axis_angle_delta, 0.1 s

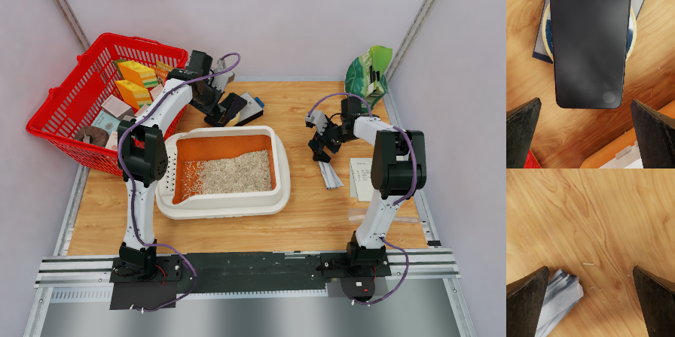R 402 -253 21, 30 50 -81, 88 -48 3, 88. L 495 123 110, 40 -32 -86, -63 -78 -1, 88. Camera -182 22 934, 48 -3 -87, -3 -100 2

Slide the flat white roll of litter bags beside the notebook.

right position: 0.2 -1.1 -0.5; rotation: 0.29 0.91 0.29 1.7; gripper: 8.8
left position: 0.0 0.0 0.0; rotation: -0.34 -0.94 -0.02 0.1
